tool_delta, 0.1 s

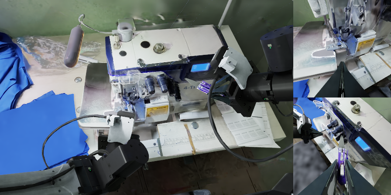R 193 451 300, -53 75 39, 47 -12 88, 20. L -14 616 274, 15 47 87, 99 -3 -15, 0. Camera 709, 6 85 52, 100 -8 0

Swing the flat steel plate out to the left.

R534523494496503510496 L498458484488499511500
